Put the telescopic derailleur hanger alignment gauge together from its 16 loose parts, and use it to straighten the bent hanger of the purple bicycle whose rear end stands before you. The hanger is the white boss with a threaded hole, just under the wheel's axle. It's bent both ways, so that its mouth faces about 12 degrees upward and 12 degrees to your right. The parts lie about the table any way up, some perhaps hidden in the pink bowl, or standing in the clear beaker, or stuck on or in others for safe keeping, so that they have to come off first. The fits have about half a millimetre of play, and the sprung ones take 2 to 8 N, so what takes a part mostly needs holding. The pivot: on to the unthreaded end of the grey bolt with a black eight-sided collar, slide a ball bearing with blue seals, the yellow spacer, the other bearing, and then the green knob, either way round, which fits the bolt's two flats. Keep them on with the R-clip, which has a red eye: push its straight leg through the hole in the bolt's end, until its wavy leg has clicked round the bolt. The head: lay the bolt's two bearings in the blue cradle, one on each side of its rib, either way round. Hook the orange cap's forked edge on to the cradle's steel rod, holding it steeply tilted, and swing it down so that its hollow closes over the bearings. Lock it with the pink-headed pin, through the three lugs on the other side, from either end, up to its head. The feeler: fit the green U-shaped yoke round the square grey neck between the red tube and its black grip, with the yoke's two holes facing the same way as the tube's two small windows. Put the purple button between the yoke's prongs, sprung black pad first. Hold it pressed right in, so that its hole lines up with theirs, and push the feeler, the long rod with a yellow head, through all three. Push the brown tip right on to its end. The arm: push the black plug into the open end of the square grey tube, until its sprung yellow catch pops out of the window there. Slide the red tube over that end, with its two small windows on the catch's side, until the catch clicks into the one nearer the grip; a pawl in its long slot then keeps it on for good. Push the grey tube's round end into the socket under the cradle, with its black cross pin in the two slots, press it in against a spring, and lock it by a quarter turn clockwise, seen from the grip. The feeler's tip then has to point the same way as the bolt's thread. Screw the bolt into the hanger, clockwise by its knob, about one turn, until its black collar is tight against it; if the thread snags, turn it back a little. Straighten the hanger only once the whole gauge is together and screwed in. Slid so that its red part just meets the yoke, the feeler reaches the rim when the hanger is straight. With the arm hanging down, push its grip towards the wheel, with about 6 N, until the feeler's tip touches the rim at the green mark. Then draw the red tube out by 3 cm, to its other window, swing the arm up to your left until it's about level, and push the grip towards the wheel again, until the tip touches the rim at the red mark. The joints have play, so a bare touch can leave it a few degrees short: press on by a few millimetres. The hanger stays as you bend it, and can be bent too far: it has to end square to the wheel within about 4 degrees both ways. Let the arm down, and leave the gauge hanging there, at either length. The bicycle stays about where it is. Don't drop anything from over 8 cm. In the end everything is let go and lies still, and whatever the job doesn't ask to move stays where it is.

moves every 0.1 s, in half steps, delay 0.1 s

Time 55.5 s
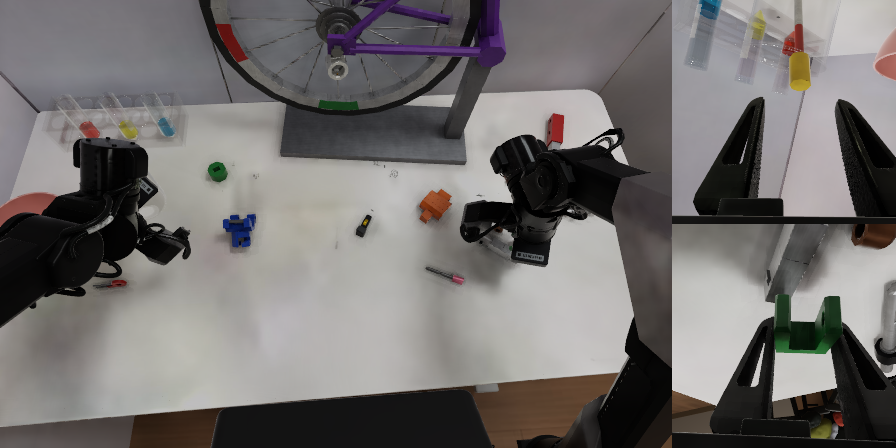C565 R578666317526596508531484594032 L419638330459564565428522434047

R357488479542528546490
R357488479542528544490
R357488477542528544490
R355494474540526544490
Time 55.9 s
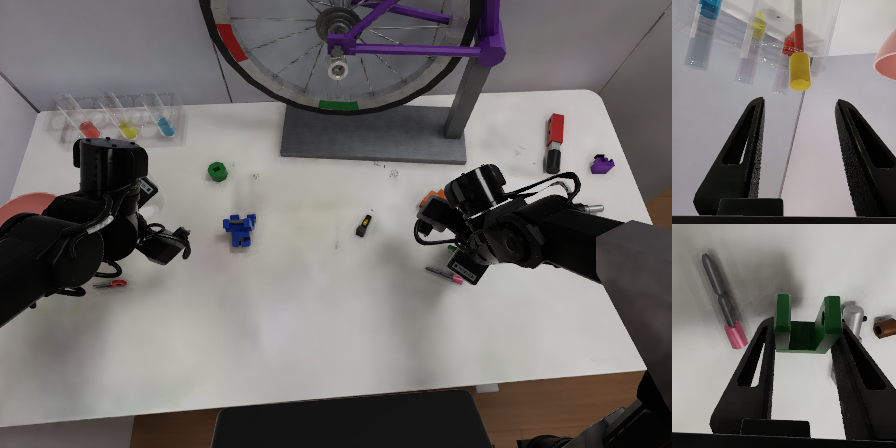C565 R552665315500594534562473574032 L419638330459564565428522434047

R353498472540524544490
R353500470540524544490
R352502466538524542490
R350508466536524542490
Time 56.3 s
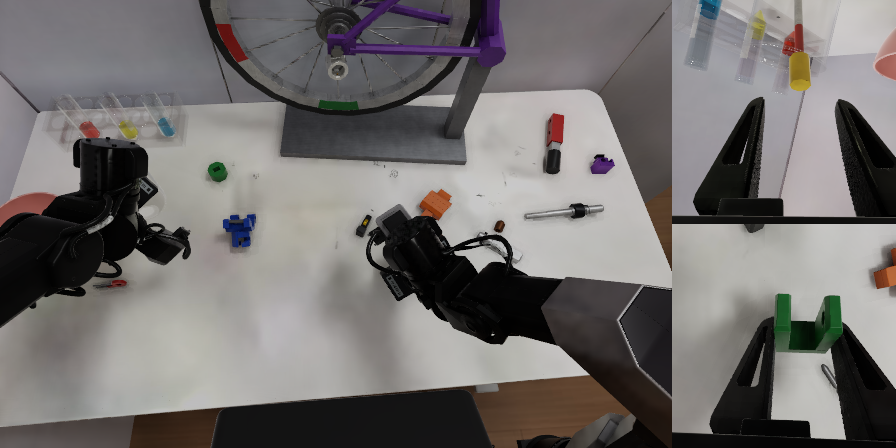C565 R525662314484576563587480546032 L419638330459564565428522434047

R348512464536524542490
R374518465528520532490
R396524469521512523490
R437520481511506511490
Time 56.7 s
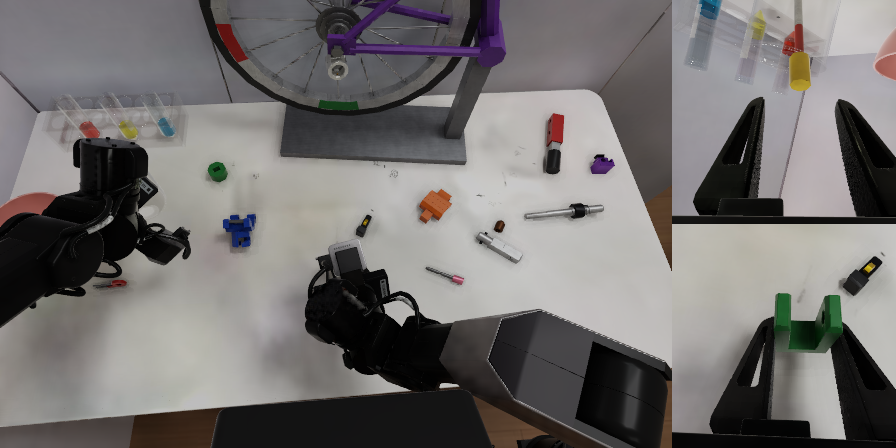C565 R501662309480553583597498524032 L419638330459564565428522434047

R471516488
R492510496
R496500498
R498496500
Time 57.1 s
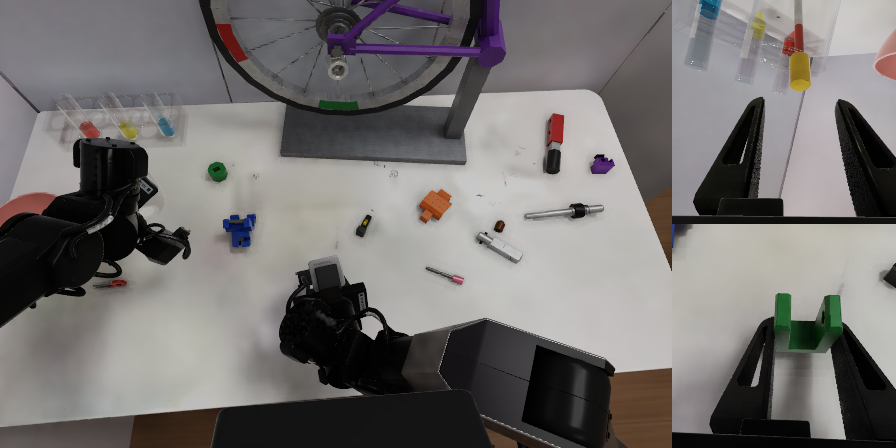C565 R495665307481550584597499523032 L419638330459564565428522434047

R498496502
R498496502
hold
hold
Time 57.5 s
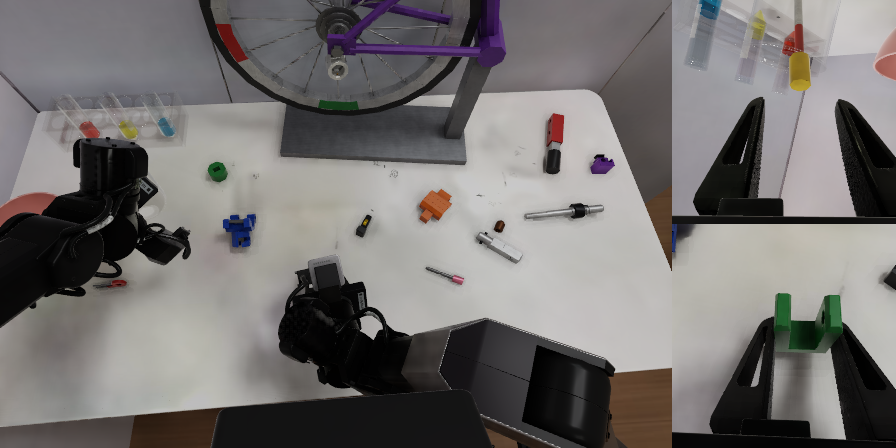C565 R495664308481550585597500522032 L419638330459564565428522434047

hold
R504512500
R506520500
R506522500500498498490
R504526498
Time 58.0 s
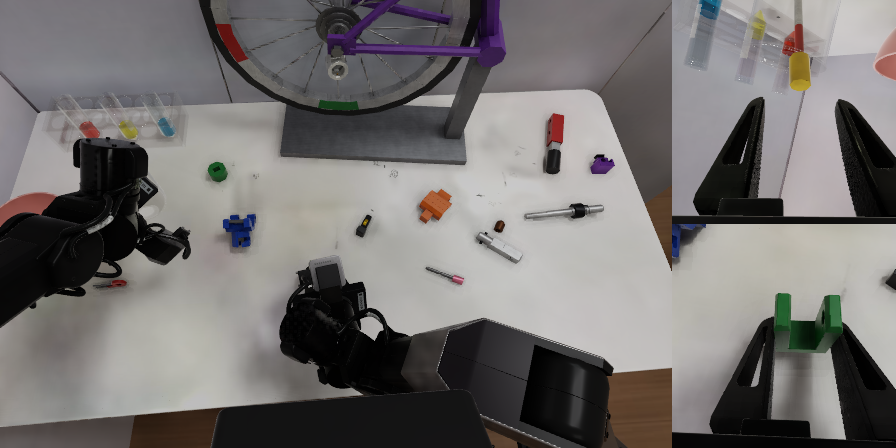C565 R495665308480548585597502522032 L419638330459564565428522434047

R502524498
R502524498
R504522500
R502518500
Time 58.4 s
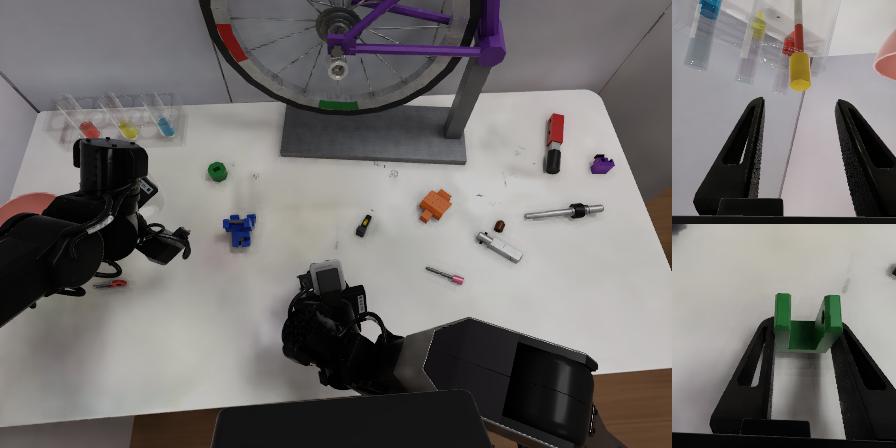C565 R495668308480548585597501523032 L419638330459564565428522434047

R502516500
R502516498
R502512498
R502510498
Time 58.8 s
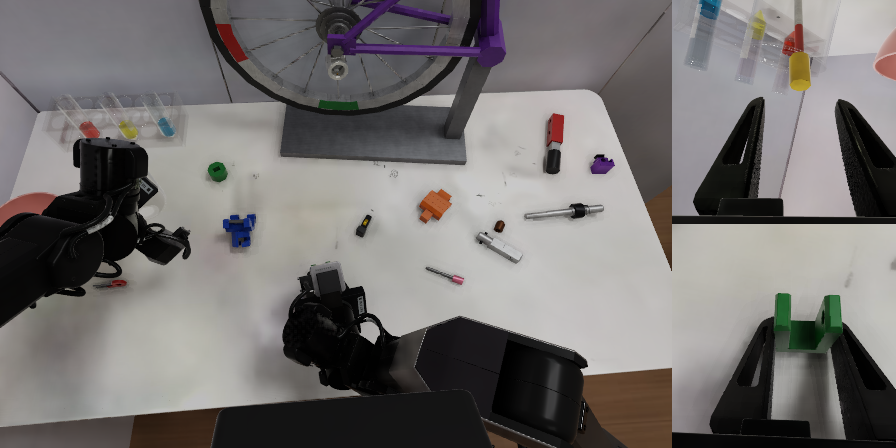C565 R495670308480548585597501523032 L419638330459564565428522434047

R502506500
R502504500
R502504500
R502504500
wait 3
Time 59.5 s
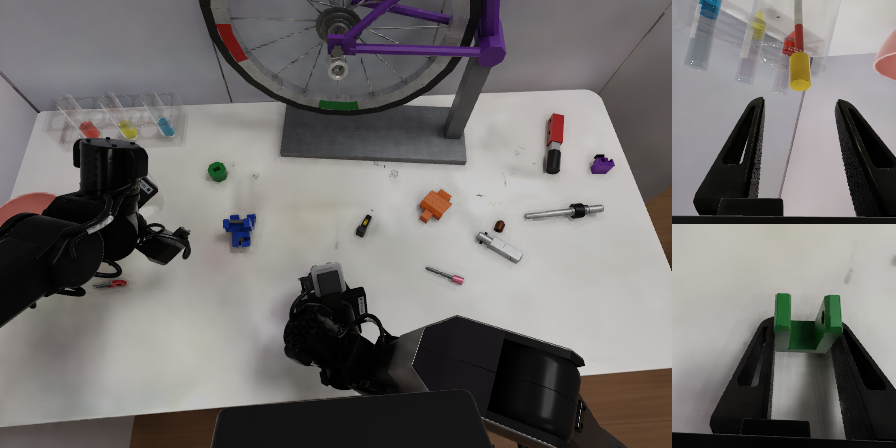C565 R495671308480549585597500523032 L419638330459564565428522434047

hold
R500500500500498498514
R500500500500498498514
R500500500500500500511
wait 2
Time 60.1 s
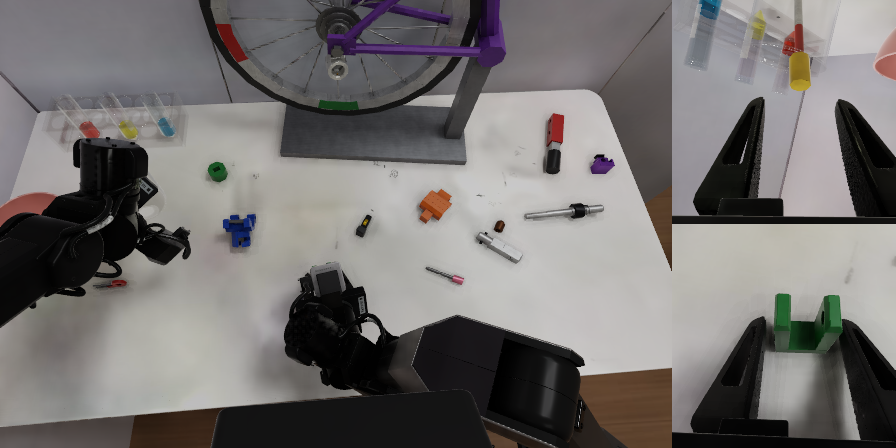C565 R495671308480549585597499524044 L419638330459564565428522434047

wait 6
R501490488
R503480478
R518466469500502502500
R526450463500502504500
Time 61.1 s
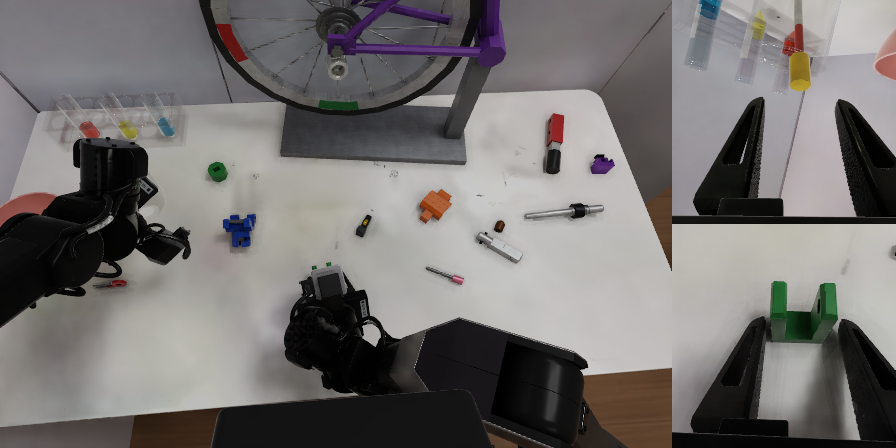C565 R497671306481550584597499523044 L419638330459564565428522434047

R563448481494506504500
R592450503490510503500
R621448520488514503500
R633446527488518505500
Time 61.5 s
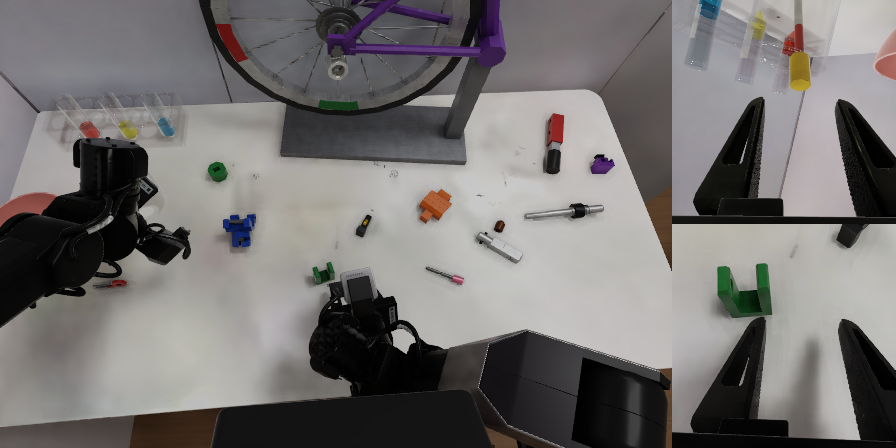C565 R509665302484556581598499520044 L419638330459564565428522434047

R639444529488520505500
R641444529490520505500
R643442531490520505500
R643442529490522507500
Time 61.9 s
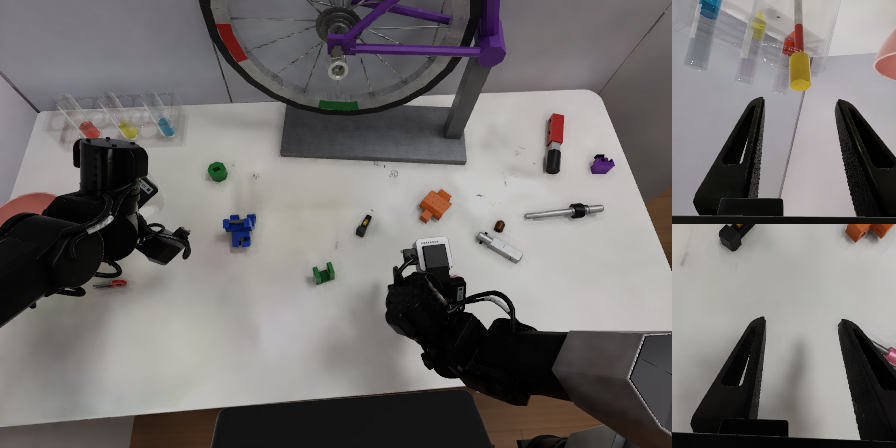C565 R534658306492565575599500511044 L419638330459564565428522434047

R640450541492524508500
R636460551494524506500
R626484577492524504507
R619506592488524501507
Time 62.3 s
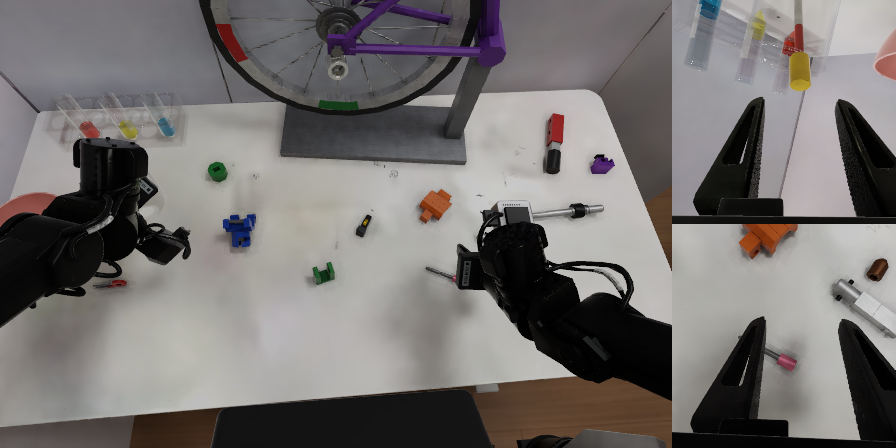C565 R558651313496572570600504502046 L419638330459564565428522434047

R615526602486524499507
R613538604482522497500
R609544604480522499500
R607546604480522499500
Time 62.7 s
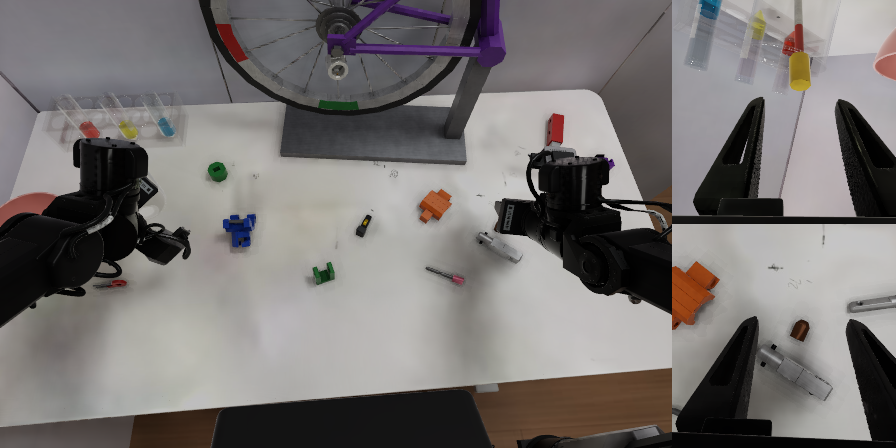C565 R577653332503577564599504490054 L419638330459564565428522434047

R605548602480518499500
R603550602480516501500
R597548597482516501500
R591550591484516501500
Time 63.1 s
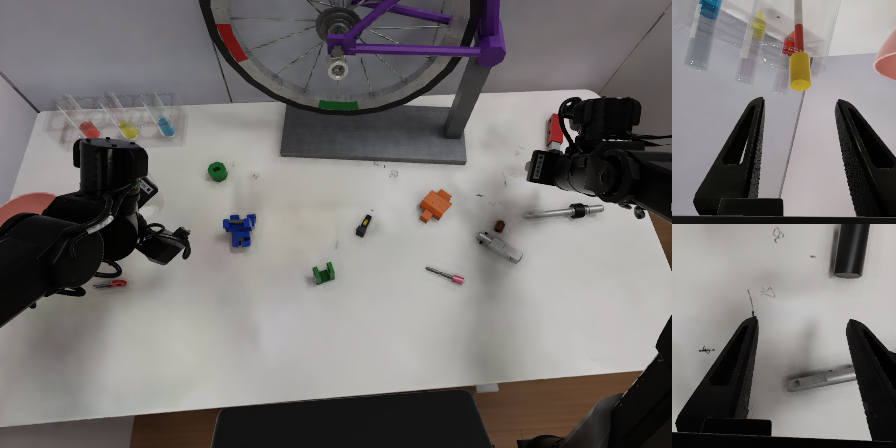C565 R595657352510583555598502480054 L419638330459564565428522434047

R563546561486512501500
R540540536490506499500
R517528513492502500500
R508512506
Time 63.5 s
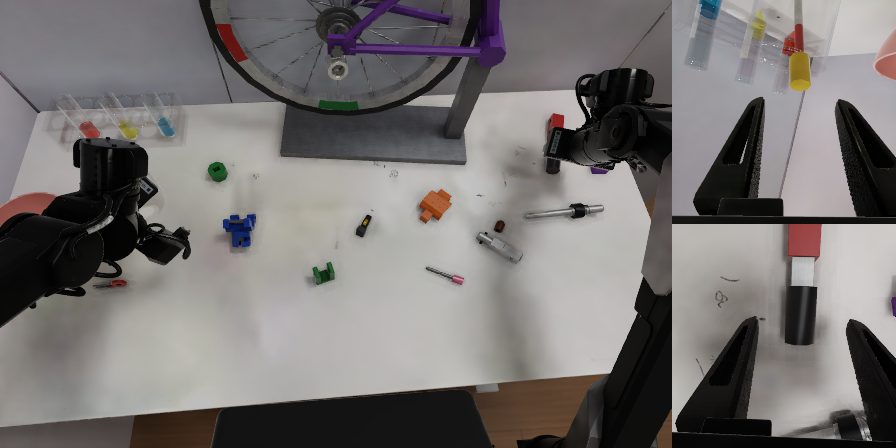C565 R606664363513587548596500473054 L419638330459564565428522434047

R502502502
hold
hold
hold
R502510504502502502487
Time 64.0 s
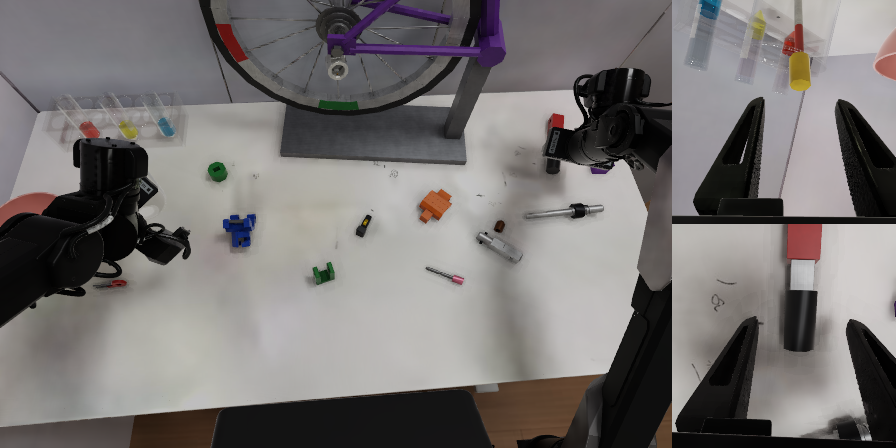C565 R606664363513587547596500473054 L419638330459564565428522434047

R504524506504502502487
R504530506504502502492
R502534502
R502530502500500504500
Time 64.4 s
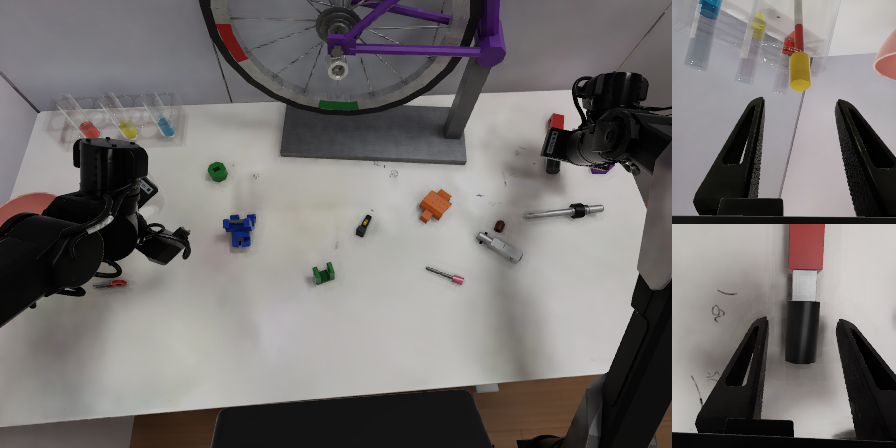C565 R606666365513585550596501473041 L419638330459564565428522434047

R502526502
R504522500
R504518504
R504518506
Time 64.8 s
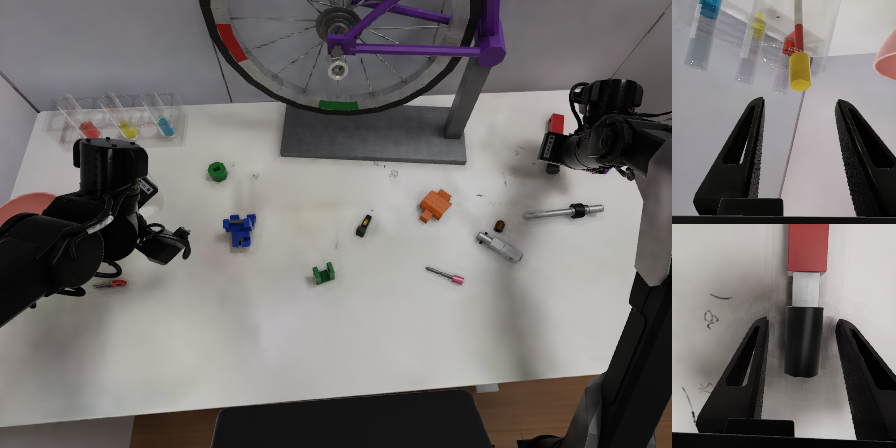C565 R606670366512585551596503473041 L419638330459564565428522434047

R504518508
R502512506
R502508504
R502504502502502500460
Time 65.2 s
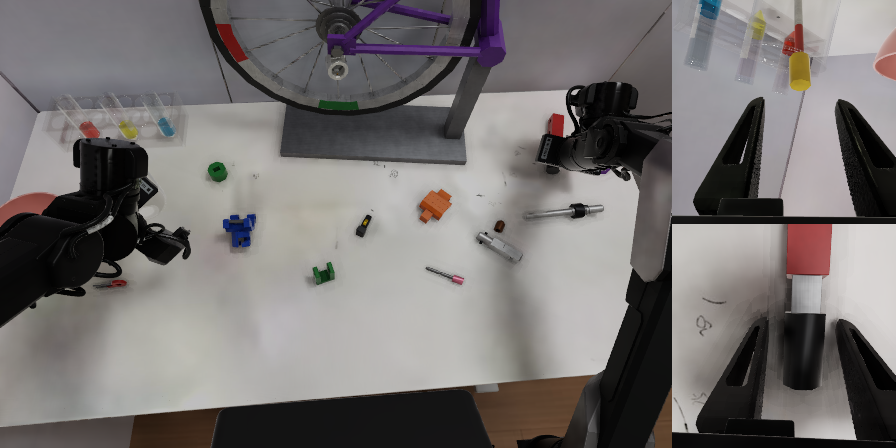C565 R607673366512586550596503473041 L419638330459564565428522434047

R502502502502502500460
R500500500500500500474
R500500498500500500478
R500500498500500500478
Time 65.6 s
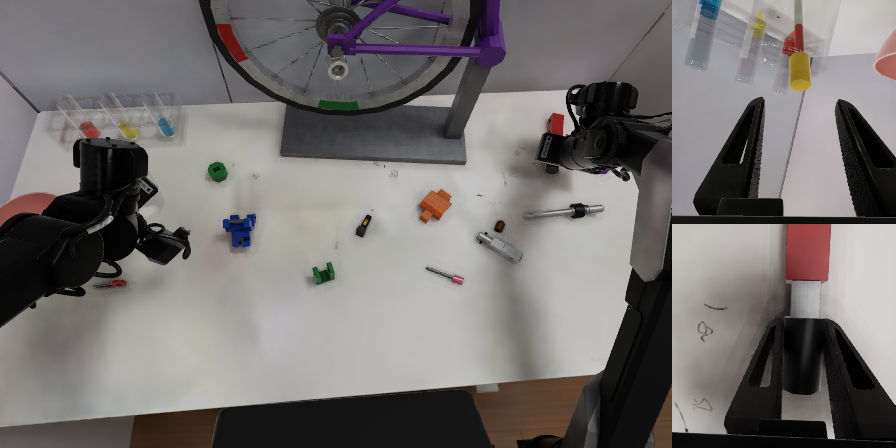C565 R607673367512585551596503473023 L419638330459564565428522434047

R500500498500500500478
hold
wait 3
R500486498
R500468498
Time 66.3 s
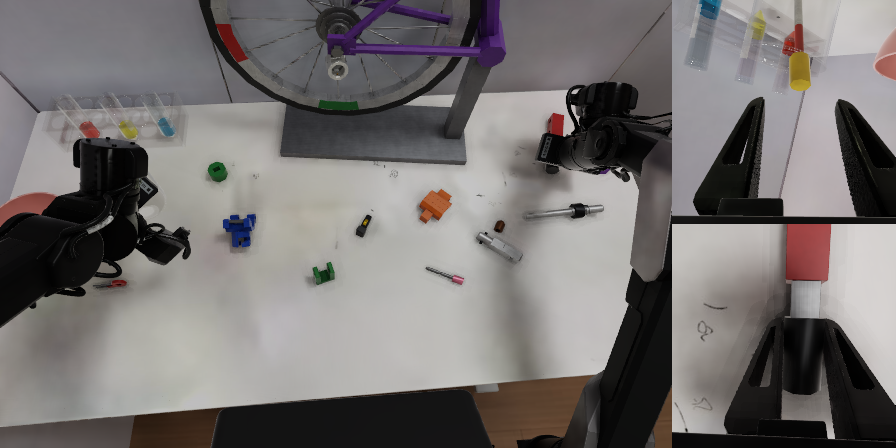C565 R607673367512585551596503473023 L419638330459564565428522434047

R488450493
R476434493502498498490
R441438477506492498490
R410452461508486498490
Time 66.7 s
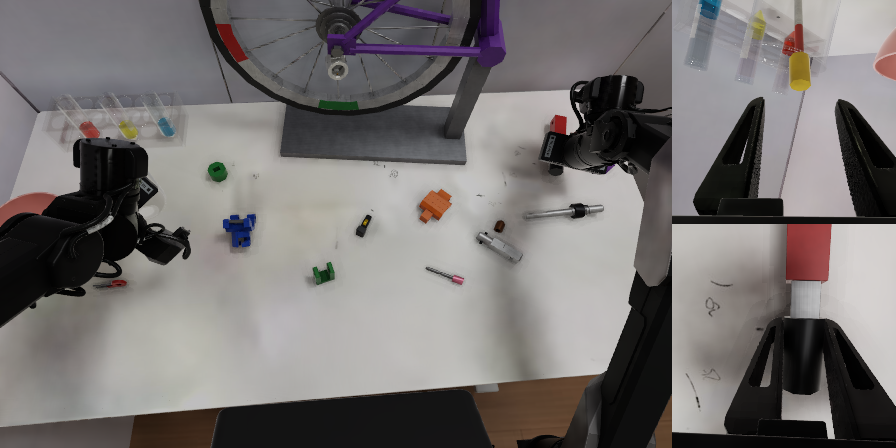C565 R605667364511587548596502473023 L419638330459564565428522434047

R381466442504482498490
R373466437504482498490
R367464437506480500490
R367464435506480500490
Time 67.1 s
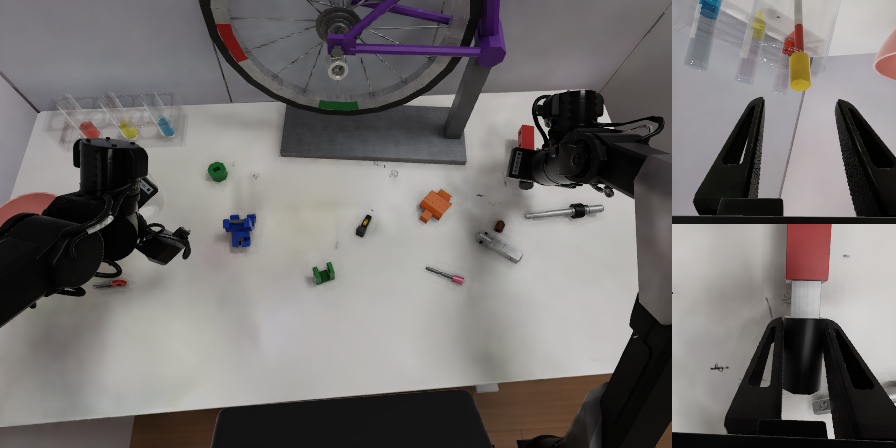C565 R585664352508587549598502481023 L419638330459564565428522434047

R367466433506480498490
R365468435506478500490
R363472433506478500490
R365474431504478500490
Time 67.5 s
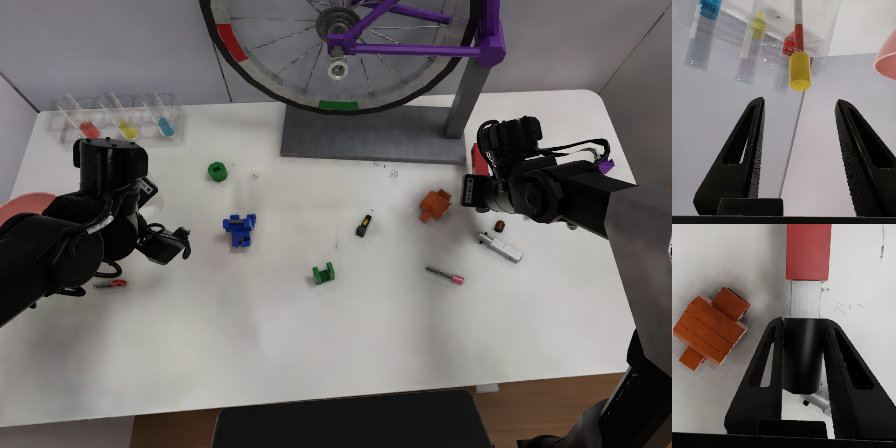C565 R562661339503587550600501491023 L419638330459564565428522434047

R364476429502478500490
R365476431504478500490
R364480429502476500490
R362482429502476500490
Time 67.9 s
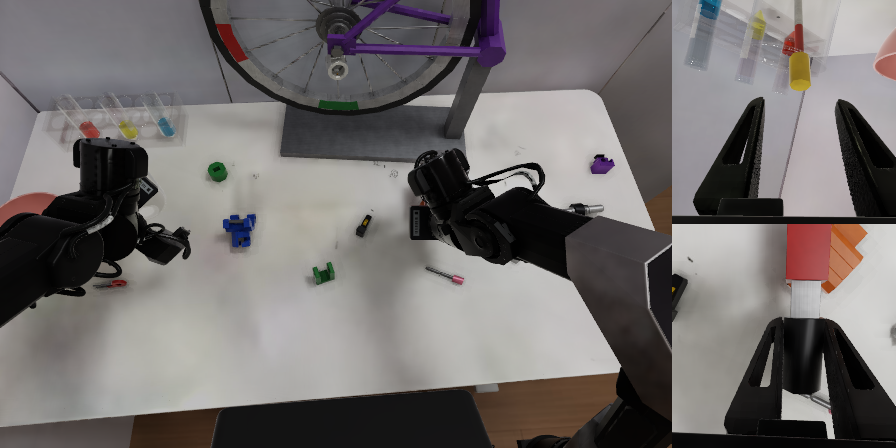C565 R539658326499587550600500502023 L419638330459564565428522434047

R362482429502478500490
R364486427502478500490
R366490427500478500490
R370492427500478500490
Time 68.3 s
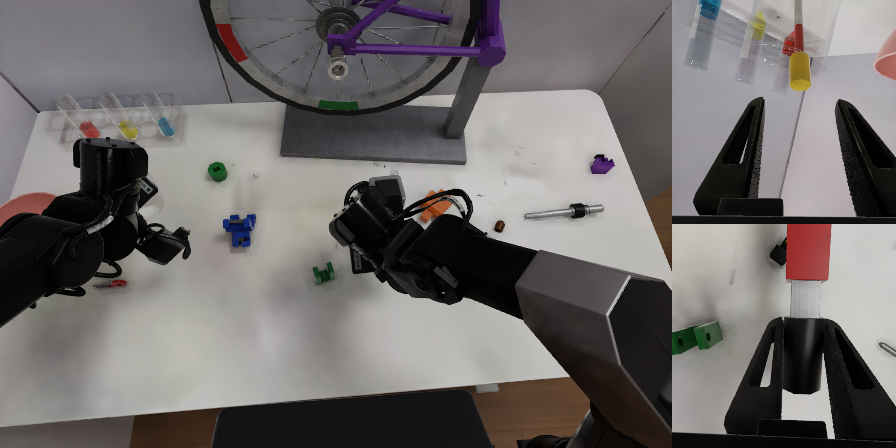C565 R515654313493586550599501513023 L419638330459564565428522434047

R397502445502482500490
R422514458500486498490
R461530478500494498490
R482540493
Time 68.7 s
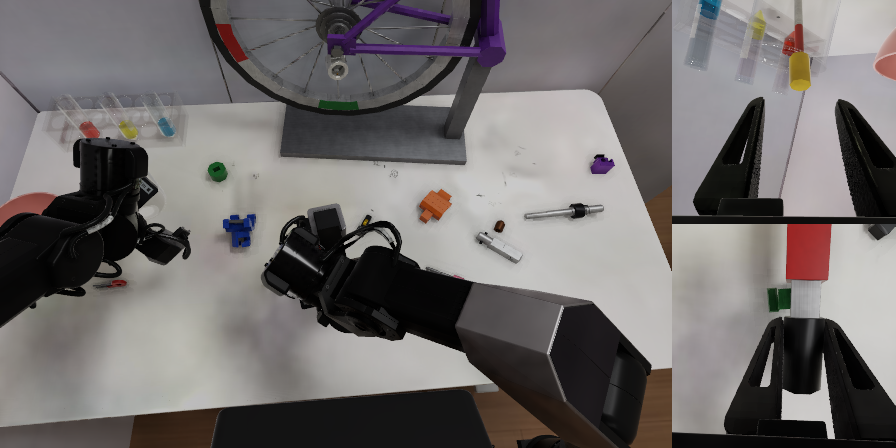C565 R498654303488586549597501523023 L419638330459564565428522434047

R496536500
R500526502
R498512502
hold
